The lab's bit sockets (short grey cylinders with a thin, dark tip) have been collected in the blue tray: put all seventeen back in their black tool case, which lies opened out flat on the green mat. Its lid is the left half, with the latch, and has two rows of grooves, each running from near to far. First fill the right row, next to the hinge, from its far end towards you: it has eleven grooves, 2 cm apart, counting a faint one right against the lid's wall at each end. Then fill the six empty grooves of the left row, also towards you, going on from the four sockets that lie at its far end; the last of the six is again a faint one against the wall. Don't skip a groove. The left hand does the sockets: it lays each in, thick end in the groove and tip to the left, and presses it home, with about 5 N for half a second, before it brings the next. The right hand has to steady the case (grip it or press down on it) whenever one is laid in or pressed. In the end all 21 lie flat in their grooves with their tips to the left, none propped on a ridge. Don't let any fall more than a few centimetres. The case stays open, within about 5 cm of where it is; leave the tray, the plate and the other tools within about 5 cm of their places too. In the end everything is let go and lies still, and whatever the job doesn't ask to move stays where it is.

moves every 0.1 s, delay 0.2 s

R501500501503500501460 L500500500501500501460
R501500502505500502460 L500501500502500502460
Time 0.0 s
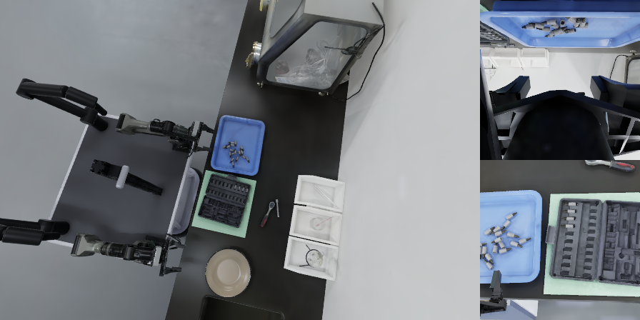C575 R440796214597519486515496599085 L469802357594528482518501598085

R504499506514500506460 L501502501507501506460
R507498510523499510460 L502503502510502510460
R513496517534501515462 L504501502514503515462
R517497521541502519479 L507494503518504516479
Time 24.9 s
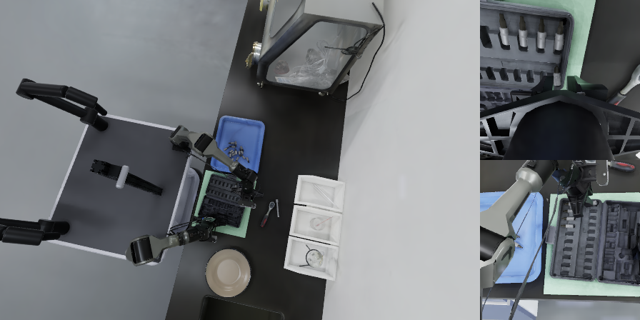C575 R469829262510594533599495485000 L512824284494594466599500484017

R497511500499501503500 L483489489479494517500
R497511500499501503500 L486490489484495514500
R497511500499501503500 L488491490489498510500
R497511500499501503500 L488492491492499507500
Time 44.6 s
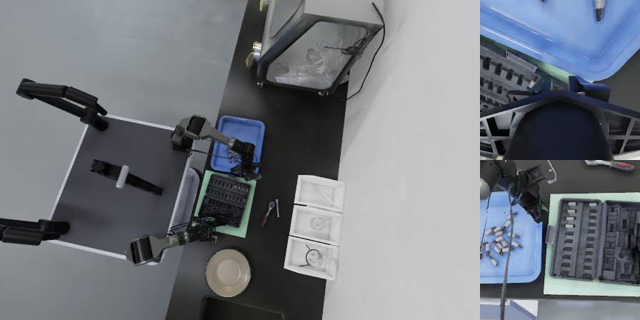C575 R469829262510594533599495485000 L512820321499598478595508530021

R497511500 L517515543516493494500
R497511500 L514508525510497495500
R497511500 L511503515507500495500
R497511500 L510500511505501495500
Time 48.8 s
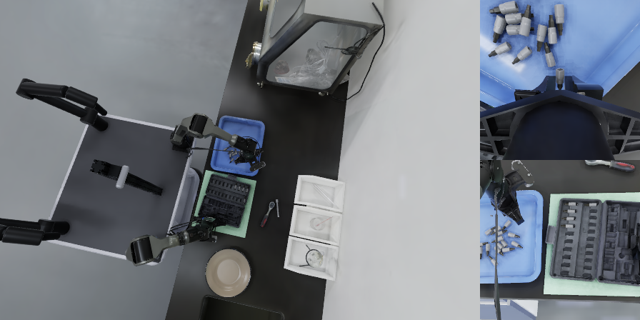C575 R469829262510594533599495485000 L517824337505600499587496550011

R497511500 L493485463494456499500
R497511500 L494487460494451499500
R497511500 L494490458493448499500
R497511500 L494492458493447500500
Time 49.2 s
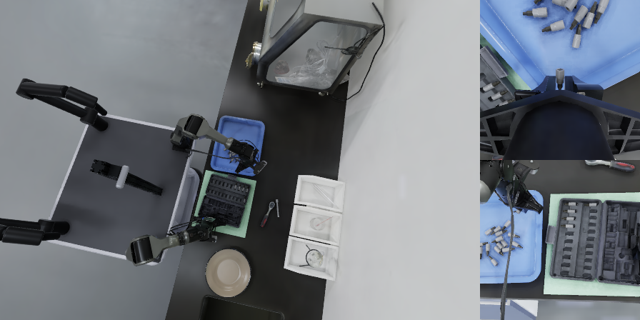C575 R469829262510594533599495485000 L515820328507600498561497579011

R497511500 L494491458493446500500
R497511500 L494489458492446500500
R497511499 L494488458492446499500
R497511499 L494487458491446499500
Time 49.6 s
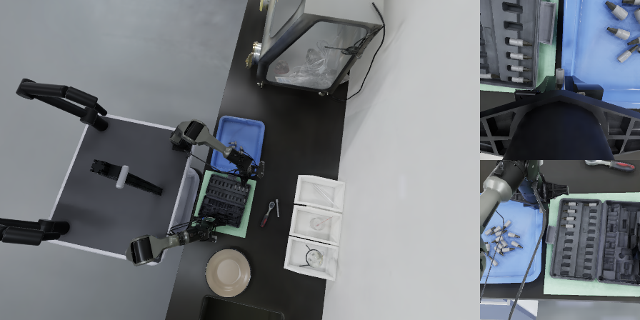C575 R469829262510594533599495485000 L513820315508600497506502600011

R497511500 L494488459491446500500
R497511500 L494488459491446500500
R497511500 L495494462492449501500
R497511500 L495499464493452502500
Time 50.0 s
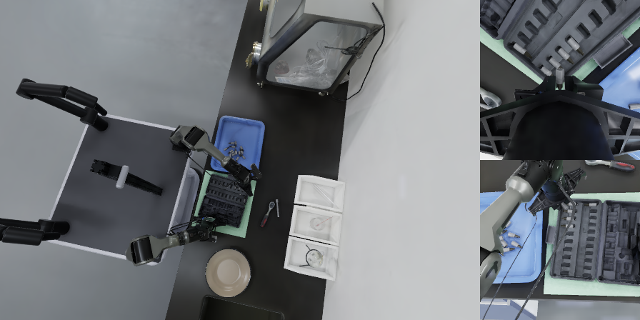C575 R469829262510594533599495485000 L510819299510599495441510580011

R497511499 L496500470494460501500
R497511499 L497499476495467501500
R497511500 L498495484497478500500
R497511500 L499491490498486499500
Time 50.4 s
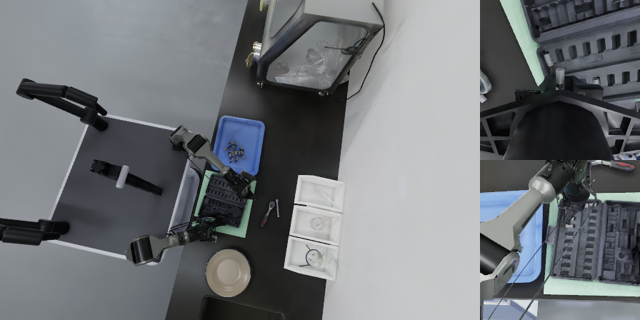C575 R469829262510594533599495485000 L509823289509599495410510542011

R497511500 L499488495499494498500
R497511500 L499486497499498497500
R497511500 L499486498499500497500
R497511500 L499486498
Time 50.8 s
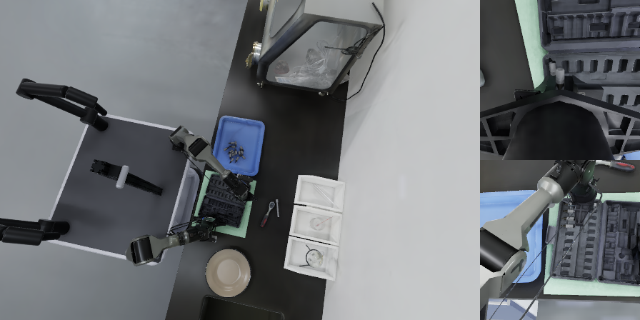C575 R469829262510594533599495485000 L509825286509600495406510531011

R497511500 L499486498
R497511500 L500486498
R497511500 L500487499
R497511500 L500488499
R497511499 L500492500
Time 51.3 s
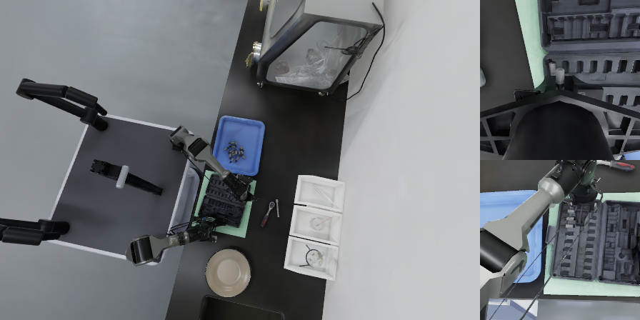C575 R469829262510594533599495485000 L509824286510599495406511532011

R497511500 L500496500
R497511500
R497511500
R497511500
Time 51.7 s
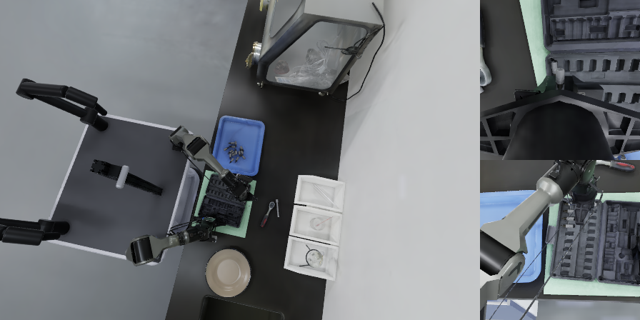C575 R469829262510594533599495485000 L509822286511599494406512532011

R497511500 L499507499501499501500
R497511500 L498514499501499503500
R497511500 L497518500502499504500
R497511500 L497522501503499504500
R497511500 L498520501502499504500
R497511500 L498516500502499503500
